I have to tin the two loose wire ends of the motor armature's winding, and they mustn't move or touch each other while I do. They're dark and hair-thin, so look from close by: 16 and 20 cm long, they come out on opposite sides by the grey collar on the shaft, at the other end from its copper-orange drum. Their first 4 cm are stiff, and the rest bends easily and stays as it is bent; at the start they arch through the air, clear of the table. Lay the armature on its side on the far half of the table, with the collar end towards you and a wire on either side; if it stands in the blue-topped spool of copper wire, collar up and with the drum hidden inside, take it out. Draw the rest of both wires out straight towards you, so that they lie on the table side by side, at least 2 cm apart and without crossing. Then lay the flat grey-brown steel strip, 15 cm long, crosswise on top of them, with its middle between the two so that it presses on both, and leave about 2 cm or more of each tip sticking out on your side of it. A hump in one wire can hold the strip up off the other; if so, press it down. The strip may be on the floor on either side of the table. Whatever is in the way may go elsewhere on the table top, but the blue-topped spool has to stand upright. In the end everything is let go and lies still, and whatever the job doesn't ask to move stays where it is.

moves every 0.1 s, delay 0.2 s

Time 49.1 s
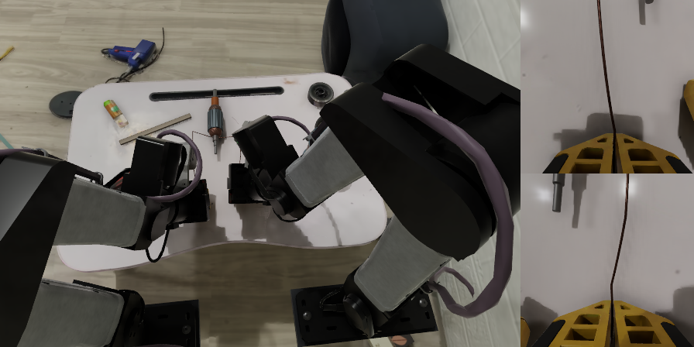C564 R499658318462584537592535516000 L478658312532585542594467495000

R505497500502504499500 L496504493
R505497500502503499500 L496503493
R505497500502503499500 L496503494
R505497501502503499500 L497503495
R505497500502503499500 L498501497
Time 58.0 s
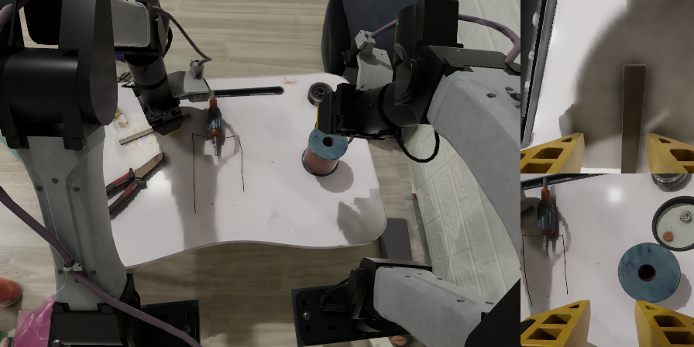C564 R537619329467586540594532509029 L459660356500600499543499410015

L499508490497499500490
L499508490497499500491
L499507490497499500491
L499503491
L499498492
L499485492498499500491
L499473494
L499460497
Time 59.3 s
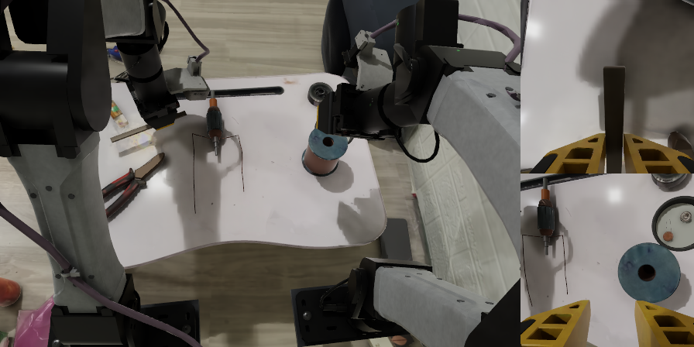C564 R537619329467586540594532509029 L458652352501600492543492410010

L500478509505499501491
L500478510506499500490
L500479510506500500491
L500479510506500501490
L500481509505500501491
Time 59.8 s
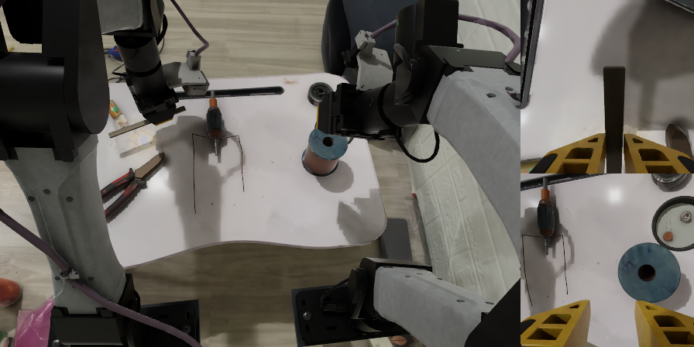C564 R537619329467586540594532509029 L458650352501600493543493410010

L500486506504500500491
L500494502
hold
L500502499
L500502499
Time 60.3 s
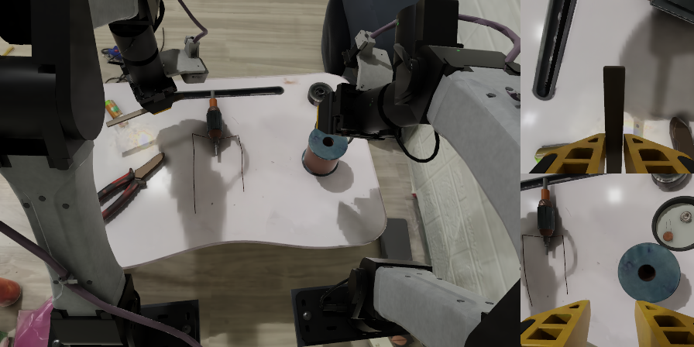C564 R537619329467586540594532509029 L459644355501600498543498410010

L500502499
L500502498
L500502499
L500502499
L500502499
L500502499
L500502499
L508504491498502501490
L516507483496505501490
L526507473496507501490
L535504470497510500490
L532499477500509500490
L531498479501508500490
L532500476501508500490
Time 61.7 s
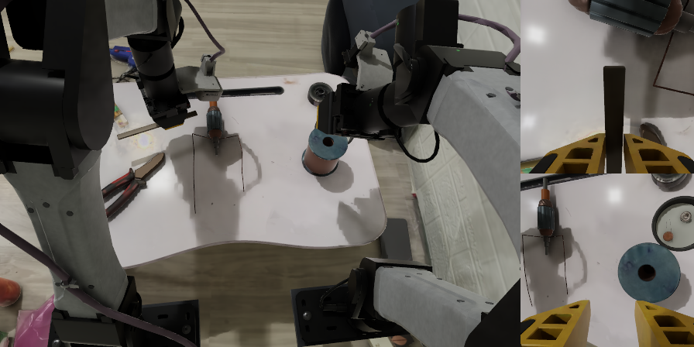C564 R537619329467586540594532509029 L466646347499600493535493407010

L534501473500509500490
L536501473500510500490
L535501473500510500490
L534502473500510500490
L532509473498509500490
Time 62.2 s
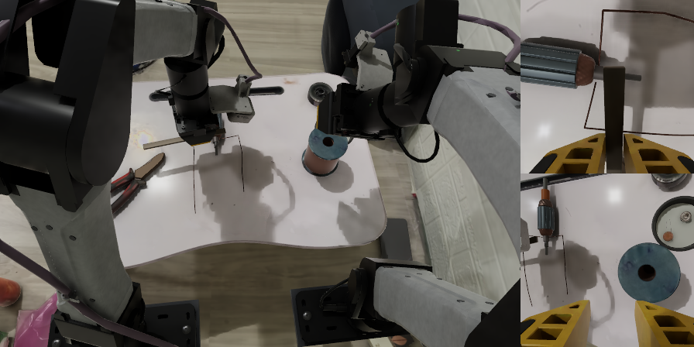C564 R537619329467586540594532509029 L482646337499600494520495402010

L531516473497509501490
L520514480497506501490
L511519486498504501490
L505526493
L501528493497501501490
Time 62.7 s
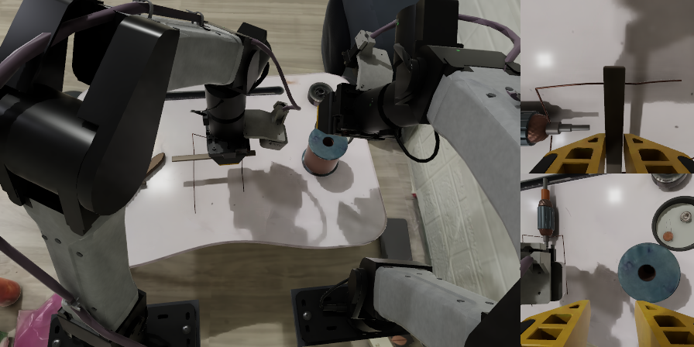C564 R537619329467586540594532509029 L494648331498600495508495400010

L498528491495500502490
L497526489495500502490
L498526490496501502490
L499522489496500501490
L499518488497500501490
